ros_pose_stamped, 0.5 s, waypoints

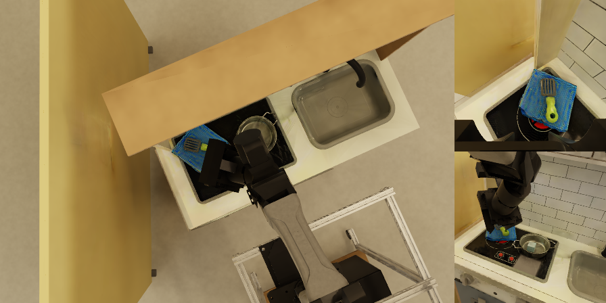R 367 71 70, 40 54 -74, 79 -61 -2, 49. Camera 346 70 1032, 5 -2 -100, -40 -92 0
pose: {position: {x: 0.3667, y: 0.0712, z: 0.0697}, orientation: {x: -0.837, y: -0.409, z: -0.322, w: 0.168}}
gripper: {position: 0.0488}

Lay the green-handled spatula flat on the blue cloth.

pose: {position: {x: 0.3656, y: 0.0714, z: 0.0706}, orientation: {x: -0.836, y: -0.411, z: -0.323, w: 0.170}}
gripper: {position: 0.0485}
